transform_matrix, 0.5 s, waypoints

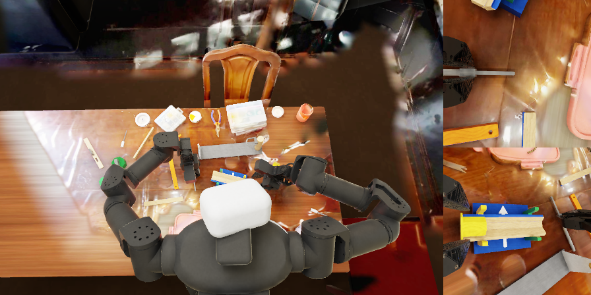R 282 -115 110, 8 52 -85, 95 -29 -9, 41. L 336 162 18, -28 -3 -96, -13 99 1, 12. Camera 28 25 1325, 33 0 -94, -2 -100 0
right matrix: 0.293 0.953 0.077 0.282 0.806 -0.290 0.516 -0.115 0.514 -0.089 -0.853 0.110; gripper: 0.041
left matrix: -0.952 -0.130 -0.276 0.336 -0.127 0.991 -0.031 0.162 0.278 0.006 -0.961 0.018; gripper: 0.012

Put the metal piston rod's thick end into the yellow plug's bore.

right matrix: 0.658 0.749 0.079 0.300 0.468 -0.489 0.736 -0.084 0.590 -0.448 -0.672 0.143; gripper: 0.023
left matrix: -0.958 -0.106 -0.267 0.336 -0.101 0.994 -0.031 0.158 0.268 -0.002 -0.963 0.091; gripper: 0.000
